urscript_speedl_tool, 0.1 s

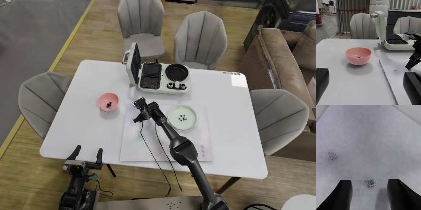R -57 982 577, -23 92 32, 82 0 57, 38. L -290 836 310, 12 7 99, 99 2 -12, 84. Camera 1029, 2 83 56, 100 -3 0

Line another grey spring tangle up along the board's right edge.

speedl(in_tool([-0.007, -0.012, 0.020, 0.56, 0.28, -1.15]), a=5) # right
rq_move(139) # right
speedl(in_tool([0.000, 0.000, 0.000, 0.00, 0.00, 0.00]), a=5) # left
rq_move(0) # left
